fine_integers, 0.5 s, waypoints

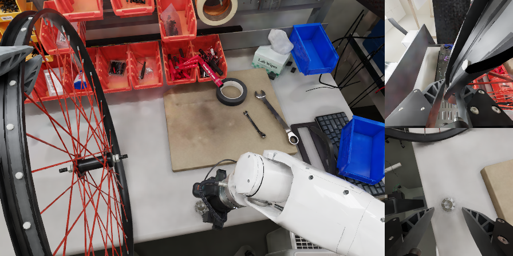R 429 -45 50, 6 34 -94, 99 -16 1, 56. L 483 181 567, 79 -61 1, 1 0 -100, 13. Camera 270 6 771, 49 -2 -87, -4 -100 0
42915,-4533,5015,-22006,-18779,-3992,5591,48310,18104,56657,-8217,16644,-16751,1251

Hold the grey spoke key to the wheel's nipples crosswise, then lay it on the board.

43085,-3479,1173,-22018,-18704,-3926,5520,48604,18401,56169,-8302,16706,-16646,0
